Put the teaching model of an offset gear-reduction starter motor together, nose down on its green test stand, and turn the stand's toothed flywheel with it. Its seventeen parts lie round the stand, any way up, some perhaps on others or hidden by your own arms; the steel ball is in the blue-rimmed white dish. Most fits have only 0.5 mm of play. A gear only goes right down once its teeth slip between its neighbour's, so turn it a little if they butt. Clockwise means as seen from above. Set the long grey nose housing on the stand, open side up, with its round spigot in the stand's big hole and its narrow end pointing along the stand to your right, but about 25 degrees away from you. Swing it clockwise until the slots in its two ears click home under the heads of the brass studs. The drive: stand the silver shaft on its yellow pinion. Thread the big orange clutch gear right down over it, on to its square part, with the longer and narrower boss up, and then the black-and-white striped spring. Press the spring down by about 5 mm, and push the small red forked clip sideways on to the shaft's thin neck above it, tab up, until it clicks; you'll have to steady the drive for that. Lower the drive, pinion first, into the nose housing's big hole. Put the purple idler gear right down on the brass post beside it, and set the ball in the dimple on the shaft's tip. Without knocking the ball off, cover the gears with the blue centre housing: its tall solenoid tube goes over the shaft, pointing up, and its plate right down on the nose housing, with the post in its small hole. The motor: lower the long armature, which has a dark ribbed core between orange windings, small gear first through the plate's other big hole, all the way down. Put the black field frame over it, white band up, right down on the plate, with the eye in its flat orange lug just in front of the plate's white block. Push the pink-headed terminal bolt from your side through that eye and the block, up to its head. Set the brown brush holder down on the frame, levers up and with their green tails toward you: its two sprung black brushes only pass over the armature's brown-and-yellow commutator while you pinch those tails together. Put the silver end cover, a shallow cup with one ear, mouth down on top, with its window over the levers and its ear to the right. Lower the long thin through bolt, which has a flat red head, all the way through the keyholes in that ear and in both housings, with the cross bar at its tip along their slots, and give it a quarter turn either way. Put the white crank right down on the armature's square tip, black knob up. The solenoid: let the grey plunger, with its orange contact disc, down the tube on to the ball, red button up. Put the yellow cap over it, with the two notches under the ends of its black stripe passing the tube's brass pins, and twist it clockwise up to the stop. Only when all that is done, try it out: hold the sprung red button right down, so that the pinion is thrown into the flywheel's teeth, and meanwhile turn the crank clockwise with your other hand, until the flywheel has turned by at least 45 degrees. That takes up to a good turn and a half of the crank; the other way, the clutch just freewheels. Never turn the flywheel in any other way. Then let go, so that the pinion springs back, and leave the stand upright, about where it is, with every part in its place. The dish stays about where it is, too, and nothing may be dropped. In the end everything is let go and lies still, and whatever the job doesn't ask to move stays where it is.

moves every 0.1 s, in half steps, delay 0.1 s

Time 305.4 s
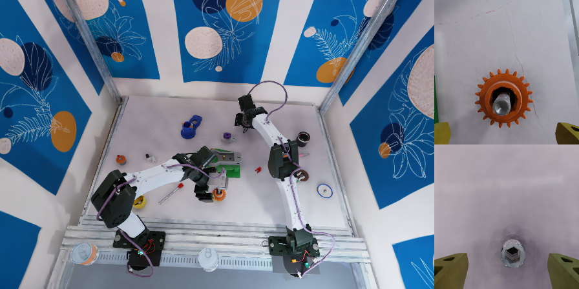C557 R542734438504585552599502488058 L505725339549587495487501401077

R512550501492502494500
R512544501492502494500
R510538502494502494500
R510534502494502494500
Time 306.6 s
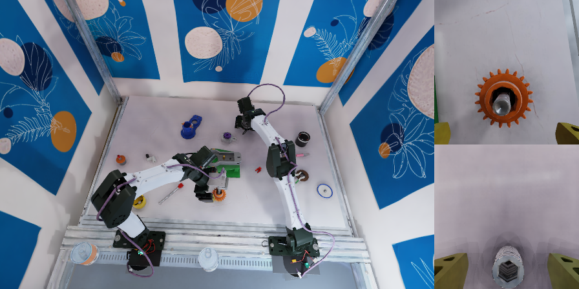C557 R543740439507587550599499487058 L505725339549587495487501401077

hold
hold
R500500498500500500460
R500500498500500500460
R500500498500500500470
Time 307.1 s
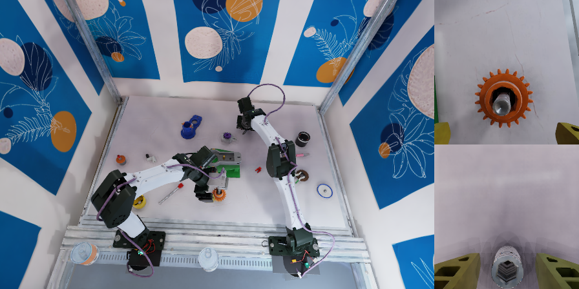C557 R543740439507587549599499487030 L505725339549587495487501401077

R500500498500498500488
R500500498500500500489
R500500498500500500490
hold
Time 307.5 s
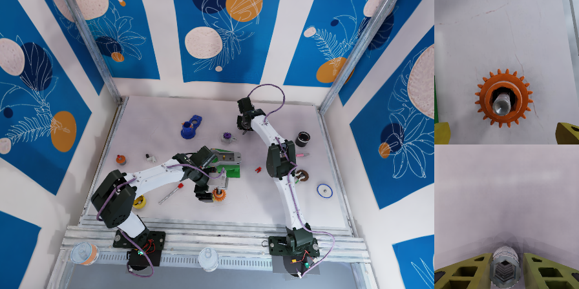C557 R543741439507587549599499487020 L505725339549587495487501401077

hold
R500496498
R498494498
R500494498
